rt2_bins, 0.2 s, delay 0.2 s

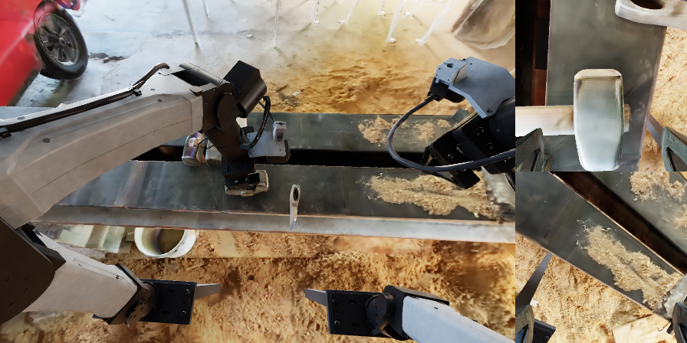R 244 -285 267, 29 -4 -96, 57 -79 21, 98. L 278 34 106, 2 -25 -97, -99 -14 1, 84. Camera 51 -6 549, 45 4 -89, 5 -100 -2

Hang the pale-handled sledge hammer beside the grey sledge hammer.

0 128 128 128 128 128 128 0 129 124 108 129 129 129 36
